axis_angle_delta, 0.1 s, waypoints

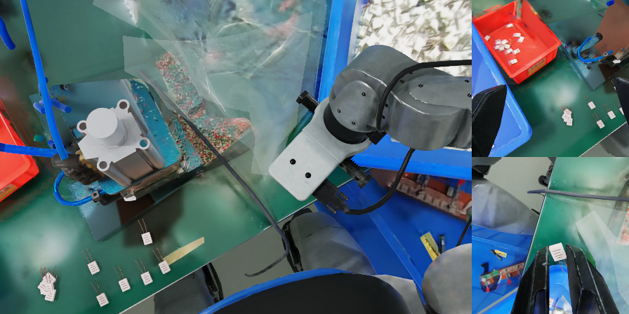R 171 -104 109, -20 31 -93, 89 45 -4, 11. L 161 285 205, 75 -30 -59, -34 -94 4, 82. Camera 103 12 747, 17 -6 -98, -34 -94 0

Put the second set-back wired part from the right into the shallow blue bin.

right position: 2.7 -5.7 0.7; rotation: 0.43 0.11 -0.90 12.4; gripper: 0.0
left position: 0.0 0.0 0.0
